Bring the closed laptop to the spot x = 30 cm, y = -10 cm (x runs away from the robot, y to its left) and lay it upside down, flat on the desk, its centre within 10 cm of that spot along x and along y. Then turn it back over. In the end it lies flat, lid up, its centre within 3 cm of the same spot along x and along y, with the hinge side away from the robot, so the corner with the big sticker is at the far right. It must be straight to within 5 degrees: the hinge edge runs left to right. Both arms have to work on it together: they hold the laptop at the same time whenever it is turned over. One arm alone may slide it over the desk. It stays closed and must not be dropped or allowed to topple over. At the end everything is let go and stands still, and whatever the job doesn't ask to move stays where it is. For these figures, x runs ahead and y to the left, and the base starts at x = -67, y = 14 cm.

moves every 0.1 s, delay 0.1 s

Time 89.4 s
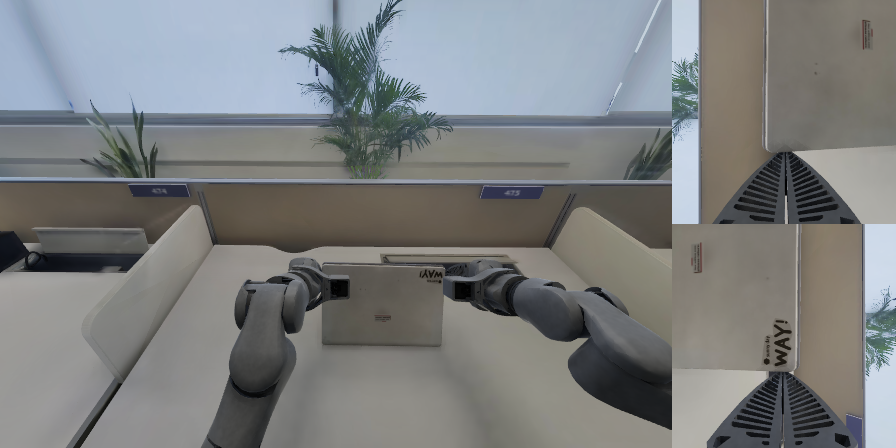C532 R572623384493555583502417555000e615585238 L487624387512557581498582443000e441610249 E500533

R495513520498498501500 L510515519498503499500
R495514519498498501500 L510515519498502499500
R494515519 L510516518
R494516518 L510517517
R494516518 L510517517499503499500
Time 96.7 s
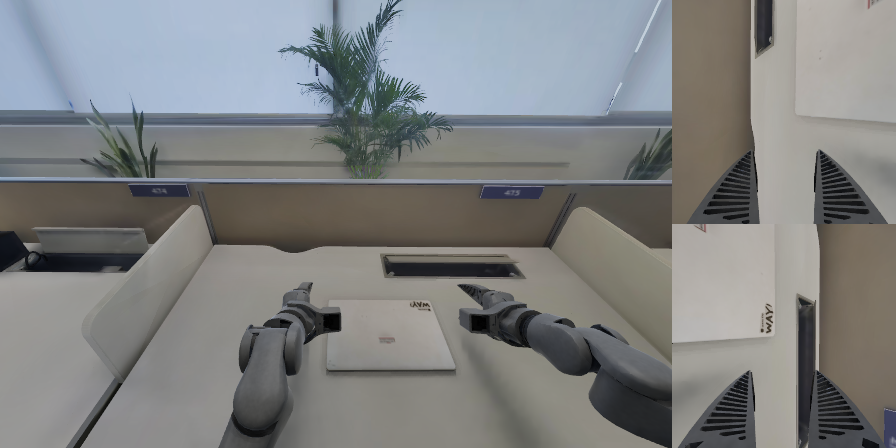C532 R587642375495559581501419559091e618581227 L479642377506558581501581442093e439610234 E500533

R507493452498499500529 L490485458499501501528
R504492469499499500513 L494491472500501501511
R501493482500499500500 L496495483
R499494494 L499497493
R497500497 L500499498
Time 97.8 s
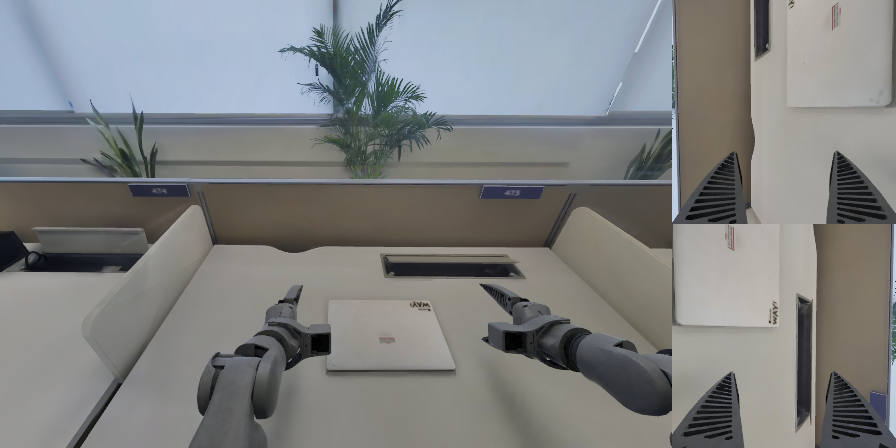C532 R590637363495559581501419559119e620572214 L475637364506559581500581441119e434608221 E500533

hold
hold
hold
hold
hold
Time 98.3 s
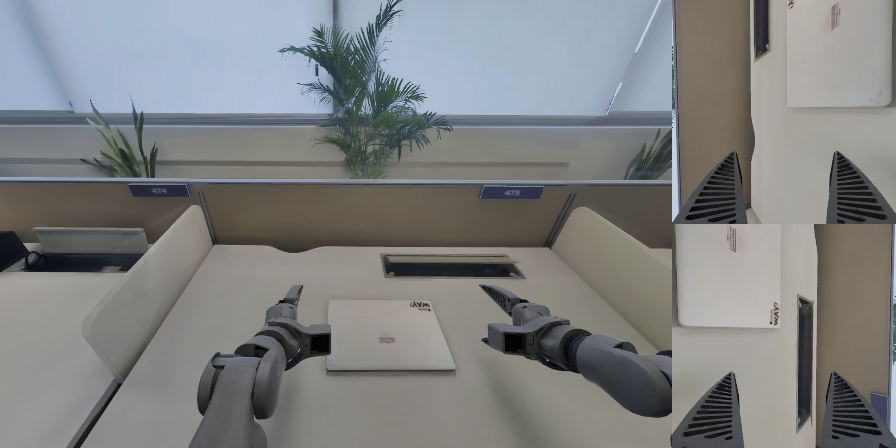C532 R590637363495559581500419559119e620572213 L475637364506559581499581441119e434608221 E500533

hold
hold
hold
hold
hold
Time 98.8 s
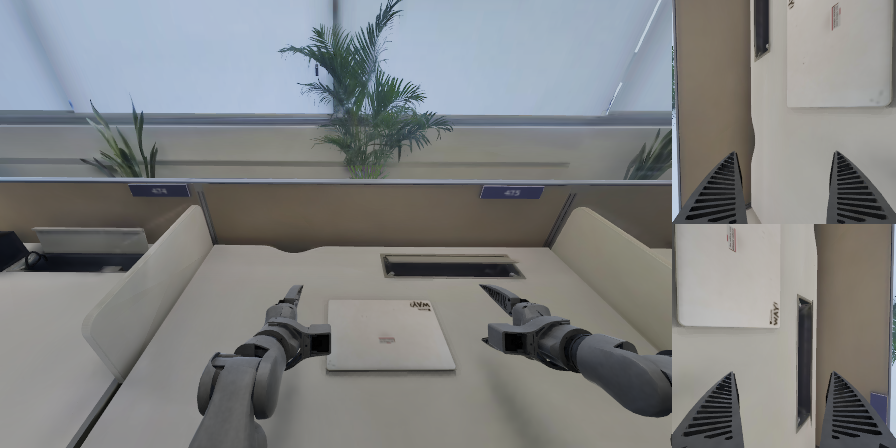C532 R590637363495559581500419559119e620572213 L475637364506559581499581441119e434608221 E500533

hold
hold
hold
hold
hold
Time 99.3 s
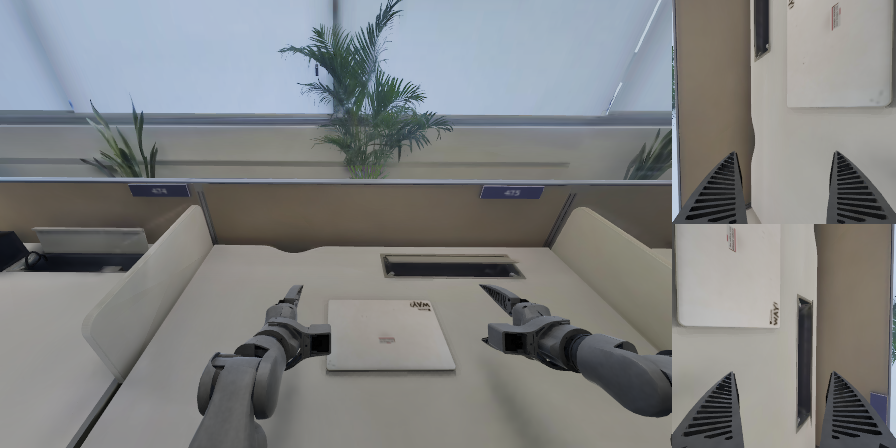C532 R590637363495559581500419559119e620572213 L475637364506559581499581441119e434608221 E500533

done
